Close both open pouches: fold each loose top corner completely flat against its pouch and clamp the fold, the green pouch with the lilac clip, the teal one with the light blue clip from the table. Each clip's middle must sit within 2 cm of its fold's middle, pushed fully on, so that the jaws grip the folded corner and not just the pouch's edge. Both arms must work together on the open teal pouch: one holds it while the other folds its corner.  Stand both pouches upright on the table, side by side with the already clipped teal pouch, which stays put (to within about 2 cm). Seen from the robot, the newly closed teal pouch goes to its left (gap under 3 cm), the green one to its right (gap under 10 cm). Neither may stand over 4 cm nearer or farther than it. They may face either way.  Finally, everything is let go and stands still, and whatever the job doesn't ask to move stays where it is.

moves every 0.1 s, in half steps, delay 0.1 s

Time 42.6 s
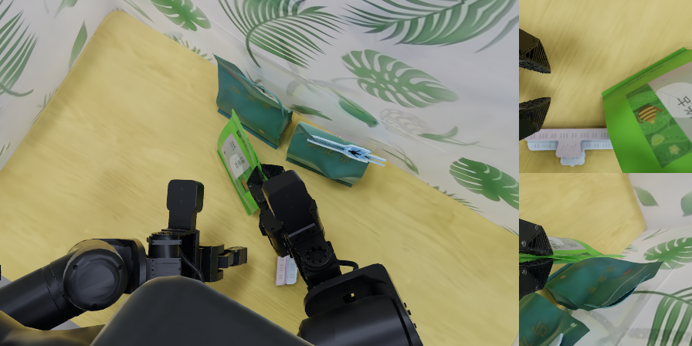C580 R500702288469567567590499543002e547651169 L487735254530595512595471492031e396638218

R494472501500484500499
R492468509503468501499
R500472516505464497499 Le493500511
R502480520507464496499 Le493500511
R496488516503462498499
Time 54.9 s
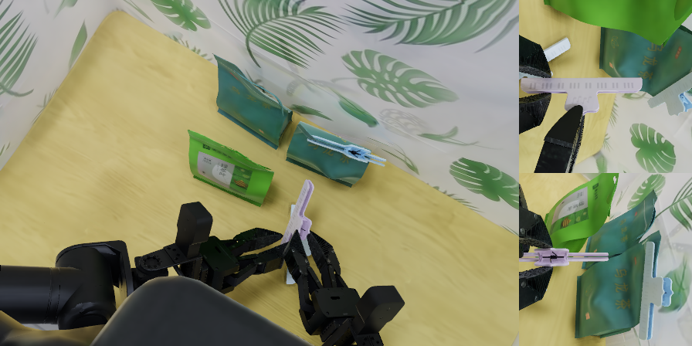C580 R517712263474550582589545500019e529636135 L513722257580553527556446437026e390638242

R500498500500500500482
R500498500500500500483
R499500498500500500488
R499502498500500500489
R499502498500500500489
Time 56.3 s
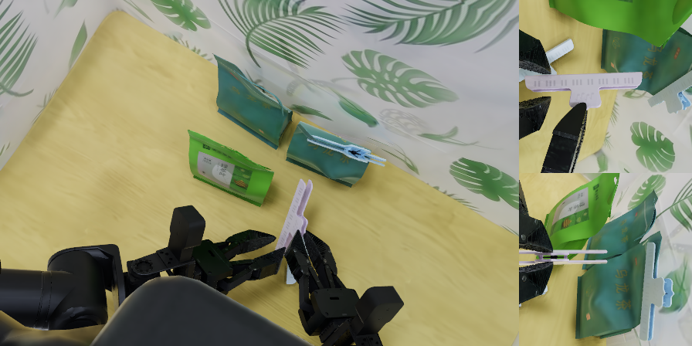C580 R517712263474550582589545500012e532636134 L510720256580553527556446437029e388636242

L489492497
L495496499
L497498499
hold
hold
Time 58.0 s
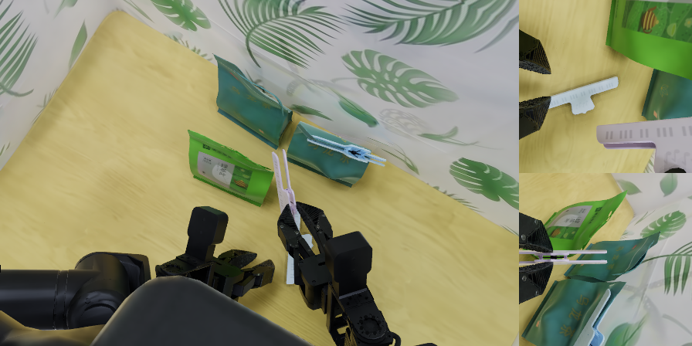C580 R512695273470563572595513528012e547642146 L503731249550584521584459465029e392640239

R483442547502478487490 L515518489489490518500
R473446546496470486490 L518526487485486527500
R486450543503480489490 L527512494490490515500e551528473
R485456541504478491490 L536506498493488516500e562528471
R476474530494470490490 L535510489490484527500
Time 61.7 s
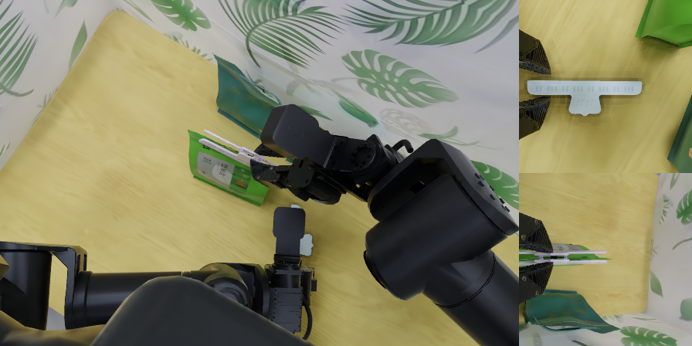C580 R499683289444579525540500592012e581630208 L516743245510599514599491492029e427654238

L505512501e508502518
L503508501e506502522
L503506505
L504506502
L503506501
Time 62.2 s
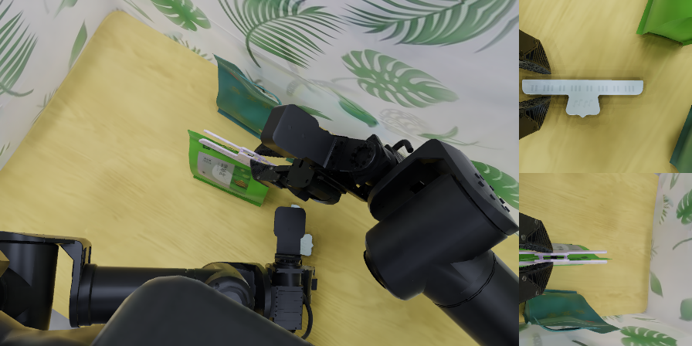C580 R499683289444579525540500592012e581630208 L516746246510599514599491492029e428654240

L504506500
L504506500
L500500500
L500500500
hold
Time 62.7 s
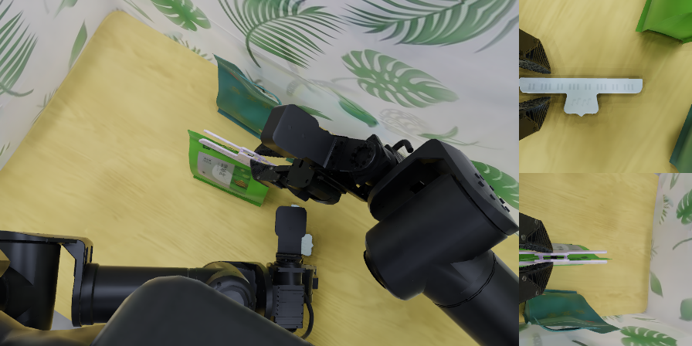C580 R499683289444579525540500592012e581630208 L517746246510599514599491492030e428654240

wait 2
R501504502500504500490
R501510502
R498514501
R497514502
R497510499
R496510500
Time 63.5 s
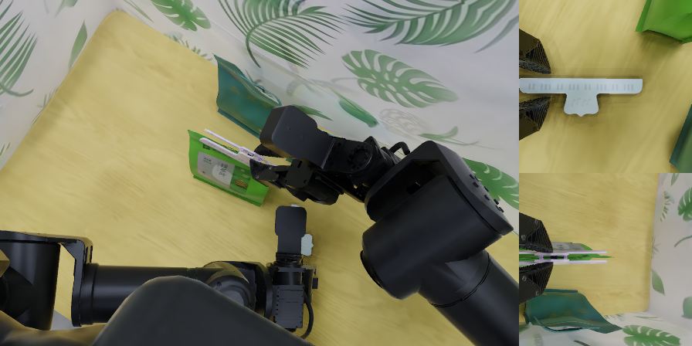C580 R498685289444579526541500591012e580631208 L517746246510599514599491492030e428654240

R496514500
R496512500
R496512500
R495512503
R497510499
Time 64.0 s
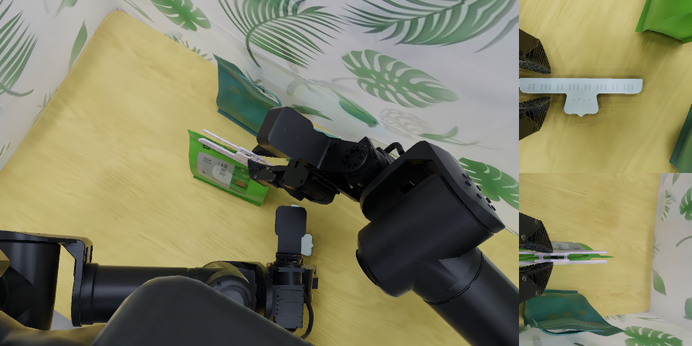C580 R497688290444579526541500591012e579632208 L517746246510599514599491492030e428654240

R497510499
R496514500
R496512500
R497508499
R498506501
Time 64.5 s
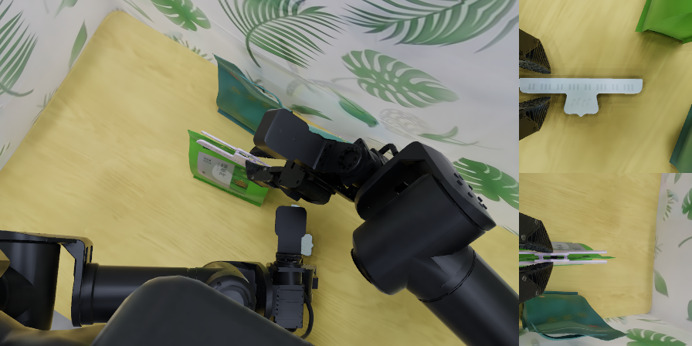C580 R497690290444579526541500591012e578633208 L517746246510599514599491492030e428654240

R497508499
R496506500
R497506499
R498506501
R498506501
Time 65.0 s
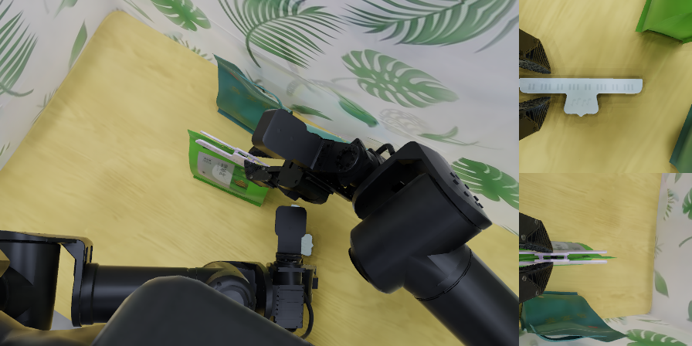C580 R496691290444579526541500591012e578633208 L517746246510599514599491492030e428654240

R500504500
R500500500
hold
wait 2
R500502500500500500514 L500500500500500500470
R498502501500500500509 L500500500500500500470
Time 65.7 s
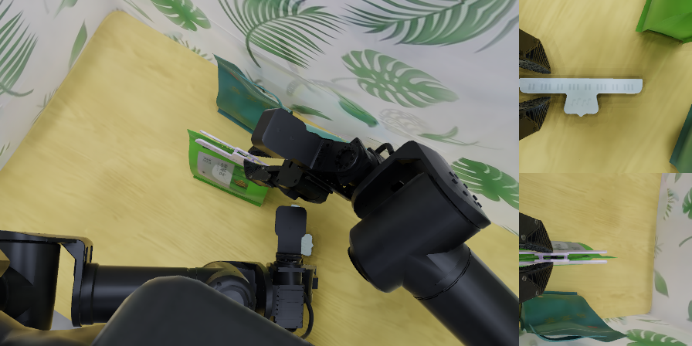C580 R496691290444579526541500591013e578633208 L517746246510599514599491492024e428654240

R498502501500500500519 L500500500500500500476
R500500500500500500512 L500502500500500500482
R503494498500500500509 L500490500500500500482
R505488497 L500478500500500500482e494500517
R506484499 L500458500e489498520
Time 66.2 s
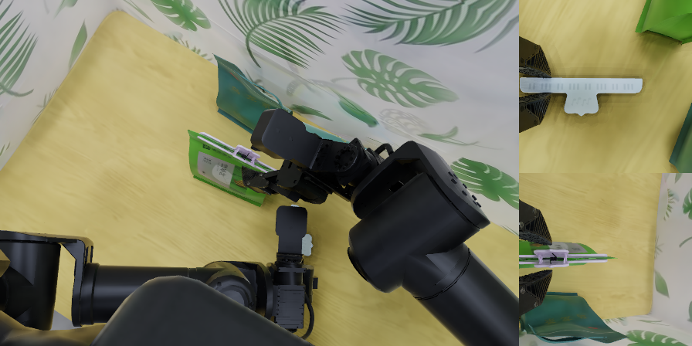C580 R496691290444579525541500591032e578633208 L516744245509599513599492492019e427654241

R507482500 L504444502
R514466496 L505460497489500485490
R520450495 L501480495478500474490
R516458500501512509500 L482492501477498472490
R510476501497524518500 L481490499480496470490
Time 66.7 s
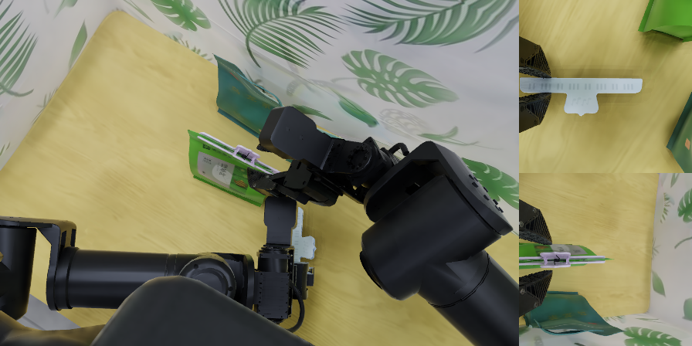C580 R499682289443578527544501590032e579633205 L517736244525597501597476494019e417651246

R504496491491530521500 L477488497484498468490
R503498489492532523500 L474484499487498466490
R502500487492532523500 L474478511496500465490
R503504485492532523500 L477472516502500464490
R502506483492530523500 L485466522510500464490
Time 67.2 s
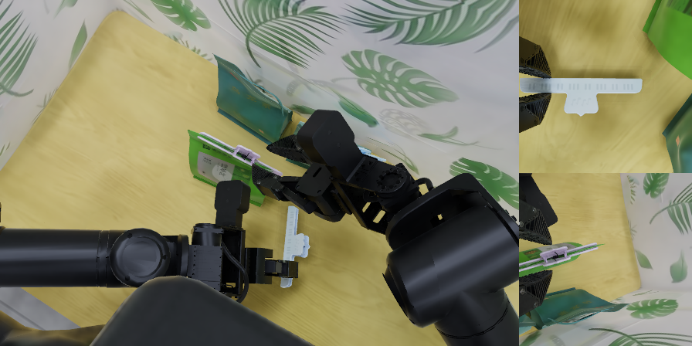C580 R501682288439569540565515574032e573641192 L513731246555583494583445498019e399644251

R503510477491530524500 L488466528516502468490
R508512474491532521500 L496468530521504472490
R510514473491532521500 L499472531525504476490
R513518470491532521500 L503478526529506479490e484490484
R518520467491532521500 L502488520531510482490
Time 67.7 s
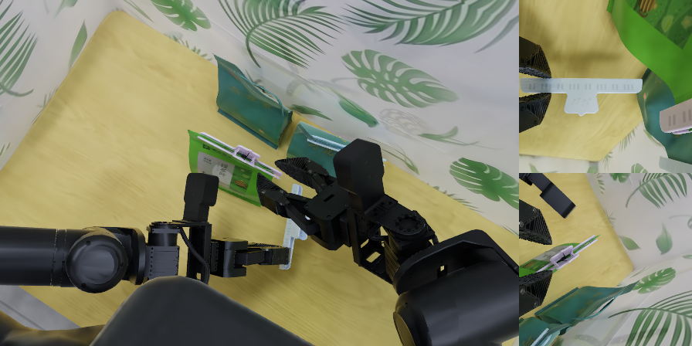C580 R504684283440560552579532552032e561647173 L513723254575566507566427480019e390637251

R521522460491532521500 L502496515531510486490
R526526457492534518500 L504498514534510487490
R531530450492534518500 L501500502533512490490
R532532444492532518500 L497504499533514493490
R537536440493532516500 L495502496532514495490
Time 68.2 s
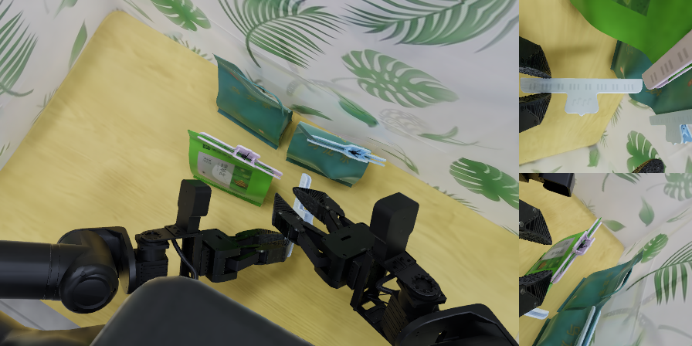C580 R511690274447554566583548527032e548645152 L514722258583553517554432451019e390637249

R536536438494530513500 L495500496531512498490
R523530452493520508500 L497498495520508498490
R521532453495516507500 L499500494506502499490
R528530456499518505500 L500498496
R524536449496516505500 L501496495
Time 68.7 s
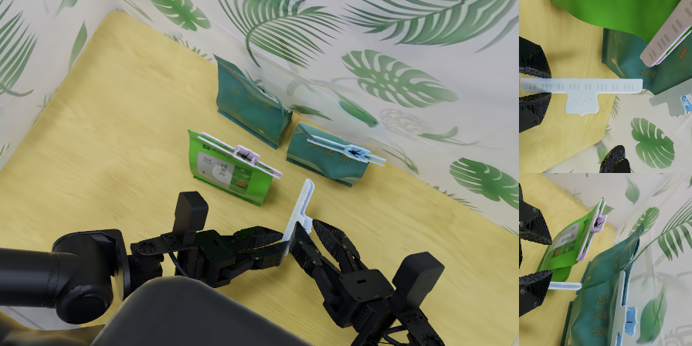C580 R519696263457552574583555510032e539638137 L513723258584550520551440438019e390638248

R515526461498512504500 L501496497
R510526473500508500500 L501496497
R507526480503504498500
R503524482502504496500
R499522482
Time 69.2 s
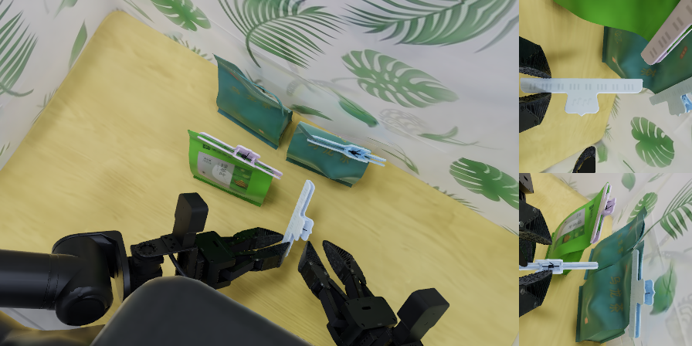C580 R522702257463551578584554505032e535633131 L513722257584550520550440438019e390638247

R497518488502502499500
R500516488
R497516488502502499500
R500514488
R497512490500502500500
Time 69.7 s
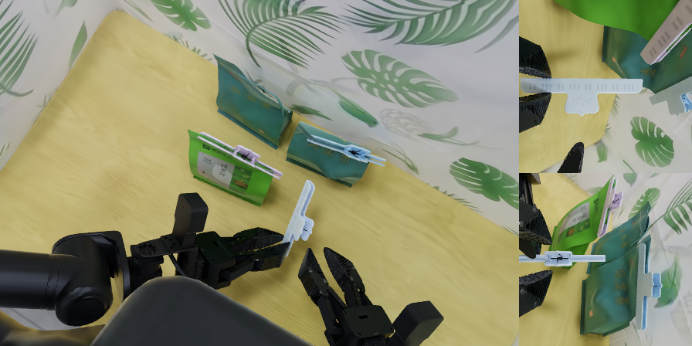C580 R522705255465550579585553504032e534632129 L513722257584550520550440438019e390638247

R500506496
R498502497
hold
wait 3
R496508509
R491514521
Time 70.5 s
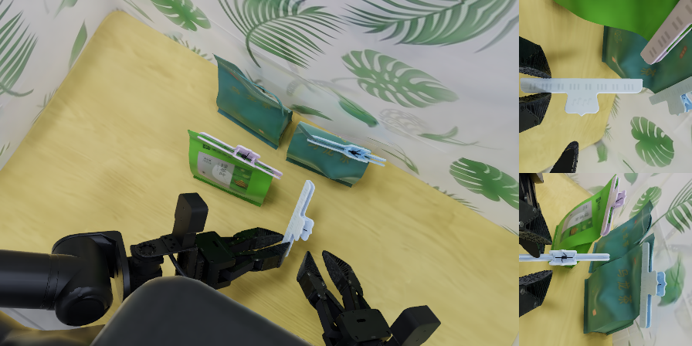C580 R522707254466550579585553504032e533632130 L513722257584550520550440438019e390638247

R489514529503500501500
R490514531
R489518534
R489516537
R490512531e515518522
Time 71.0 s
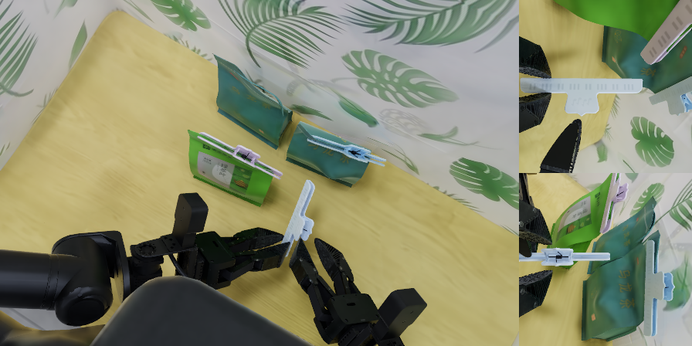C580 R519711261465549580585553504032e532636134 L513722257584550520550440438019e390638247

R494506517502500499485e518508511
R499502505502500499485
R501500502500500500488
R501500502500500500495
R501500502500500500495
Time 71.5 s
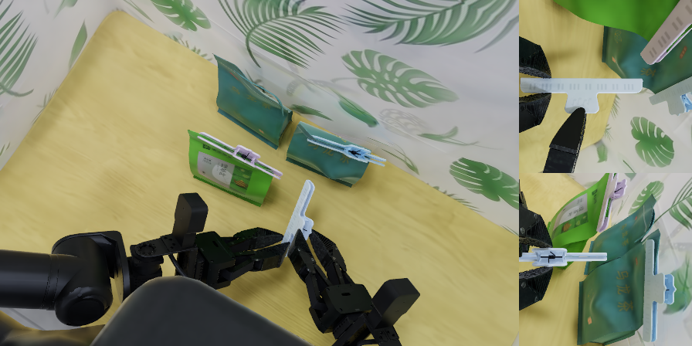C580 R518712263466549580585553504023e533638136 L513722257584550520551440438019e390638247

R501498502500500500495
R501498502500500500505
hold
R501500502500500500490 L502500499500500500514
L502500499500500500512
L502500499500500500510
R499500498500500500482
R499500498500500500483
R499500498500500500488
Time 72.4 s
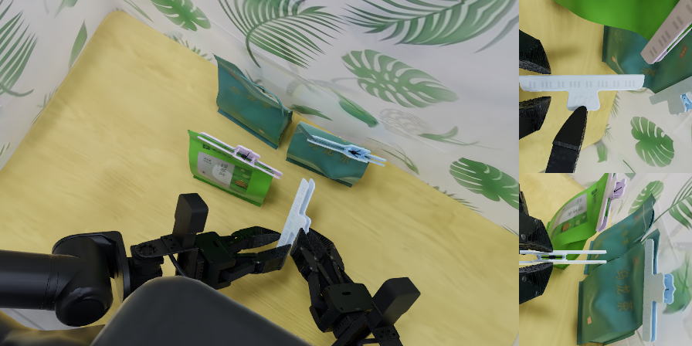C580 R518712263466549580585553504012e533638137 L513722257584550520550440438029e390638247

R499500498500500500489
R499500498500500500489
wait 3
L493496500
L487492498
L482492497
L484494496
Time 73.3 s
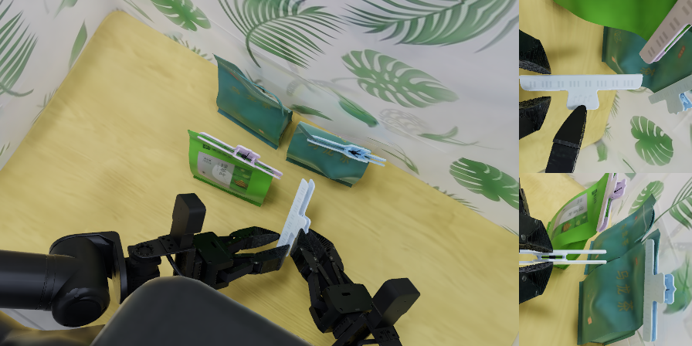C580 R518712263466549580585553504012e534638136 L512721257584550520550440438029e389637248

Re516500500 L484494496
Re518500499 L485492497
L486494499
L491496501
L496498500
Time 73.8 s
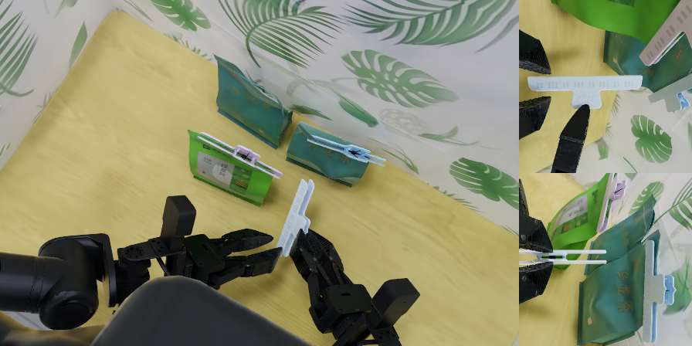C580 R518712263466549580585553504012e535638136 L509720256584550520550440438029e387635248

hold
hold
hold
hold
hold
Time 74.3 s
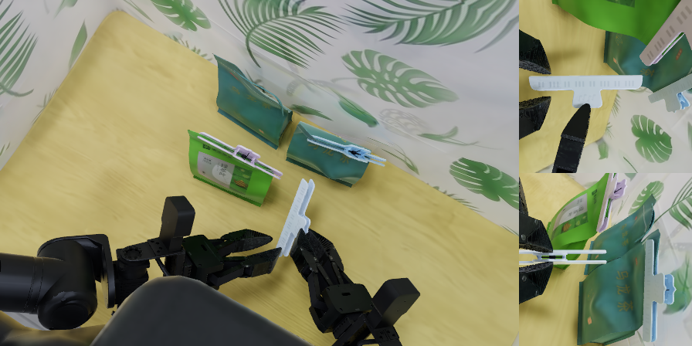C580 R518712263466549580585553504012e536638137 L509720256584550520550440438029e386635248

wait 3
R496466525504494495490
R493432548507490489490
R494400561512488484490
R493398555510488485490
R490398554510486485490
R488398555510486485490
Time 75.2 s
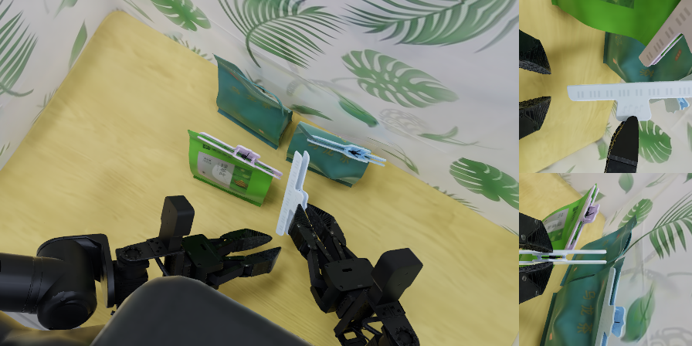C580 R516693274463549579589542515012e541641142 L509720256584550520550440438029e386635248

R481400559511486482490
R476404562511486480490
R469414566513484479490
R467420567512482477490
R465438567511480475490
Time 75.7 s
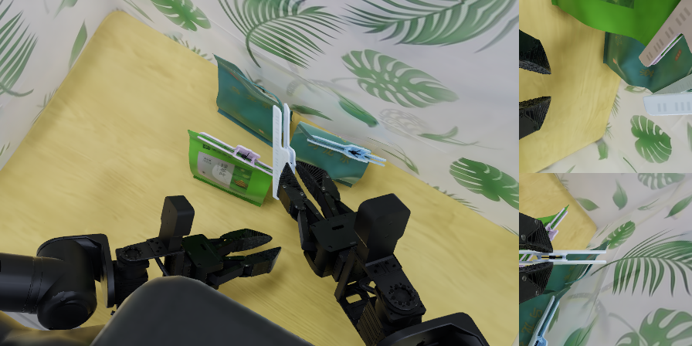C580 R509675287462552576592525529012e547648159 L509720256584550520550440438029e386635248

R464446569513480474490
R478470543507488484490
R479482540506486483490
R477498544507482475490
R474500552509478472490
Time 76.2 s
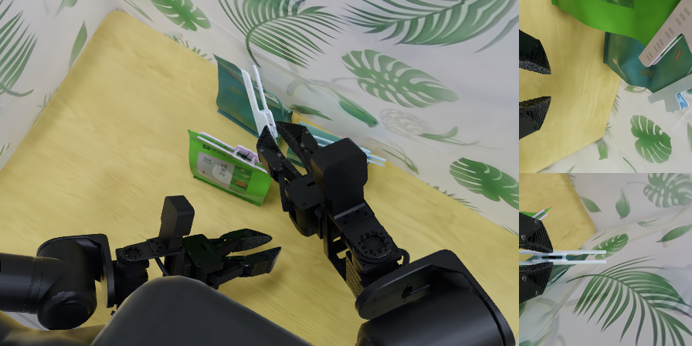C580 R503668299461554574590505544012e555650179 L509720256584550520550440438029e386635248

R479510544508478470490
R488520539508478470490e558472573
R491522533506478471490e556468565
R505516520502486480490
R502512515504488484490
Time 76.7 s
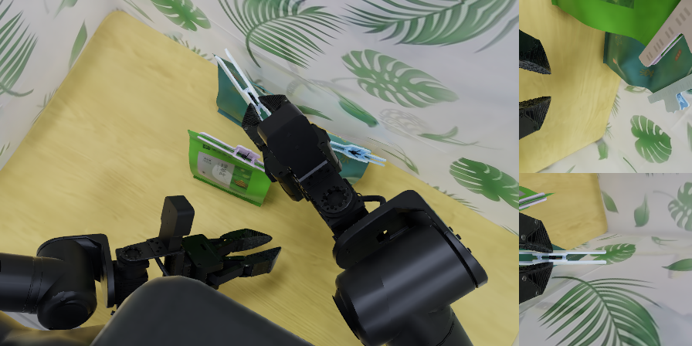C580 R499673308461559570579483558012e565645196 L509720256584550520550440438029e386635248

R503518512504488484490
R502520511502488483490
R503512510502492487490
R502508508503492489490
R503512505502490487490
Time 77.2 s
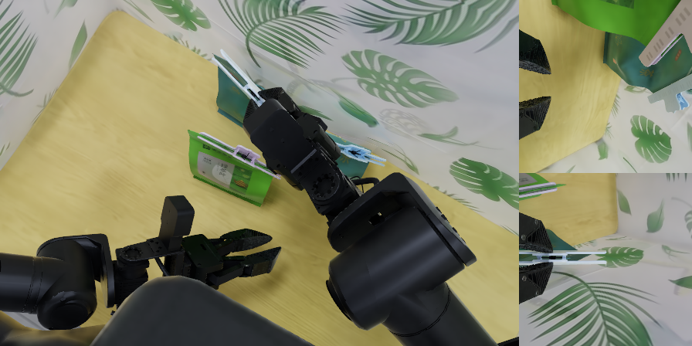C580 R499677310462562568572473564012e570641202 L509720256584550520550440438029e386635248

R506514506502490487490
R504512507504490486490
R505510504503492489490
R501504502501496495490
hold
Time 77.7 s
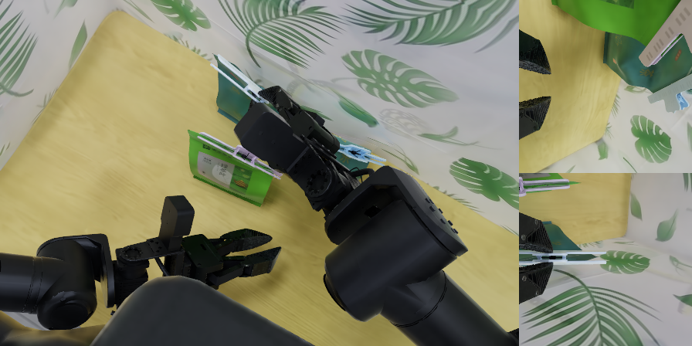C580 R500679311463564567564465568012e573638205 L509720256584550520550440438029e386635248

hold
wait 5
R503506501
R505510501
R504510500
R505512497
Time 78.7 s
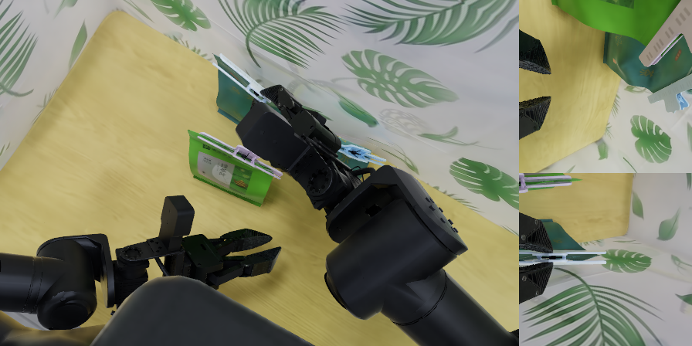C580 R501680312464564567564465568012e573638204 L509720256584550520550440438029e386635248

R506514499
R505514497499502498490
R503514498
R498514501
R498514501
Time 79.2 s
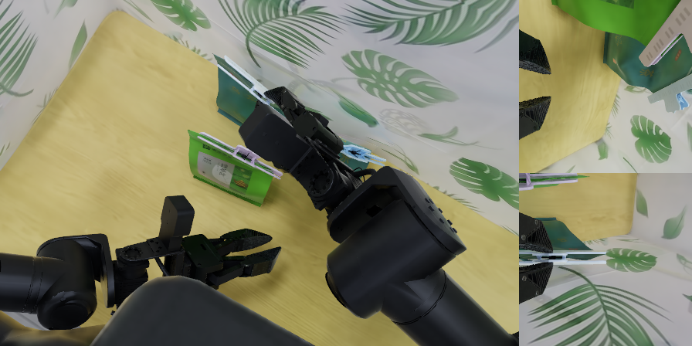C580 R502682312465564568564464568012e573638204 L509720256584550520550440438029e386635248

R500514500
R500514500
R501514502
R503514501
R501516502
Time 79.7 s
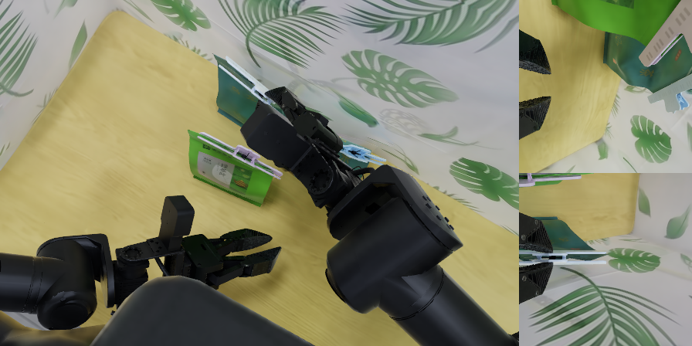C580 R502685313465564568564464568012e573638204 L509720256584550520550440438029e386635248

R500514500
R502516499
R501514502
R500514500
R499510498
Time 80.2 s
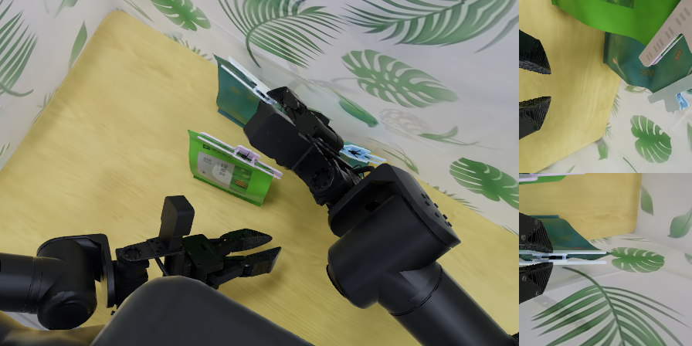C580 R503688314465565568564464568012e573639204 L509720256584550520550440438029e386635248

R496508500
R496508500
R496508500
R496508500
R500500500
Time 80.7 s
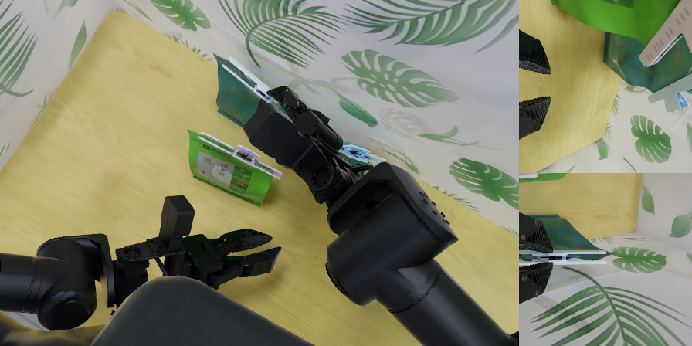C580 R503689315465564568564464567012e573639204 L509720256584550520550440438029e386635248

R500500500
R499500498
hold
hold
hold
R499500498500500500514
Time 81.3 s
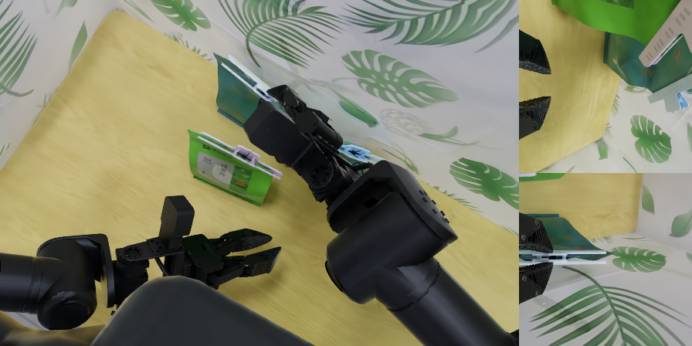C580 R503689315465564568564464568012e573639204 L509720256584550520550440438029e386635248

R500502500500500500509
R500502500500500500519
R498500501501500502512
R498500501501500502509
hold
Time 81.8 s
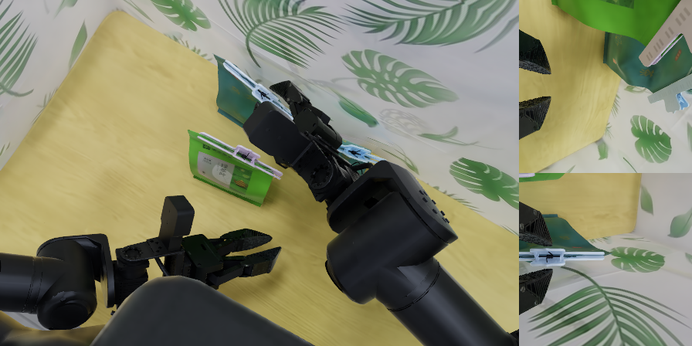C580 R502689315464564568564464568031e573639204 L509720256584550520550440438029e386635248

hold
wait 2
R502496496
R503490494
R503484489
R501484490
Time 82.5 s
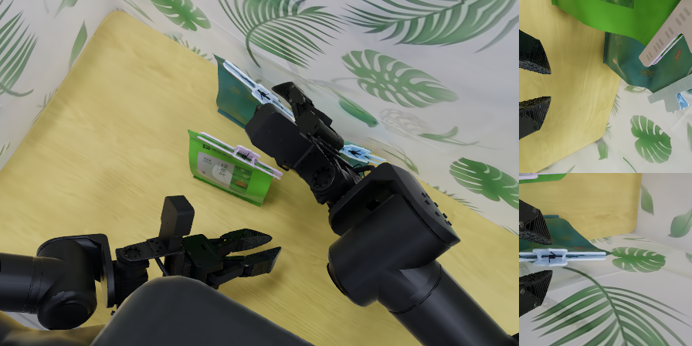C580 R503688314464564568565464568032e573639203 L509720256584550520550440438029e386635248

R505472481
R507458473
R508462474497510511500
R507474480494518522500
R508486477493524527500
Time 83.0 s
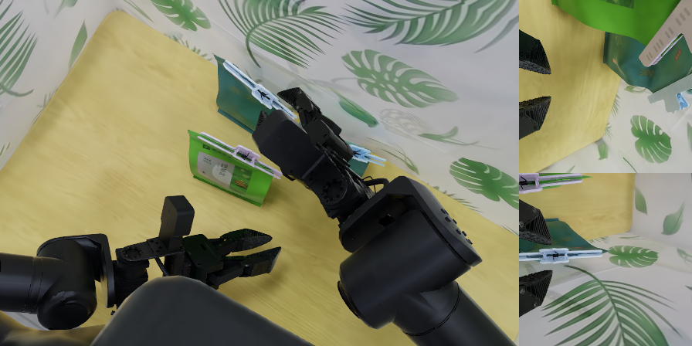C580 R505680309464563569571471564032e573640197 L509720256584550520550440438029e386635248

R510488473491526528500
R513494467489526529500
R518494464491526528500
R524498458490526527500
R527500454489526525500
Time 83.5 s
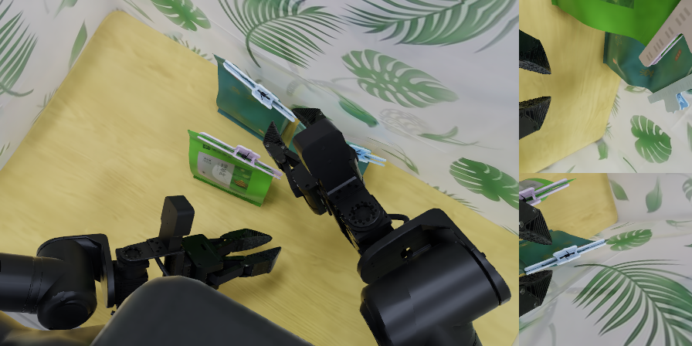C580 R510678301466560572588494547032e565646183 L509720256584550520550440438029e386635248

R534504450491528524500
R538508446491528524500
R542512441488528523500
R548514442489528520500
R531510461493518511500
